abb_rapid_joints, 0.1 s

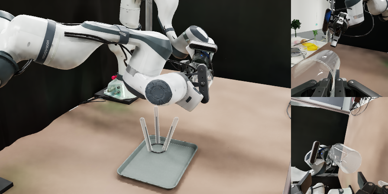R joints -15 40 55 -93 60 135 -33, 590 -6 382, -9 97 -23, 20 -21 -96, 88. L joints -16 8 -1 -126 -100 116 126, 546 155 336, 16 -97 -19, -97 -18 14, 8. Camera 954 -1038 767, -43 82 -38, 88 47 0
T_ROB_R: MoveAbsJ [-15.2,39.7,54.9,-93.3,60.4,134.6,-33.5], vmax, fine, tool0;
T_ROB_R: g_MoveTo 87.7;
T_ROB_L: MoveAbsJ [-16.1,8.5,-0.5,-125.9,-100.0,115.9,126.3], vmax, fine, tool0;
T_ROB_L: g_MoveTo 7.9;

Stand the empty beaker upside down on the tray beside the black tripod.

T_ROB_R: MoveAbsJ [-16.2,42.9,57.2,-92.0,63.3,134.6,-36.6], vmax, fine, tool0;
T_ROB_R: g_MoveTo 87.8;
T_ROB_L: MoveAbsJ [-15.4,10.4,-1.4,-126.2,-108.7,108.9,129.1], vmax, fine, tool0;
T_ROB_L: g_MoveTo 0.3;
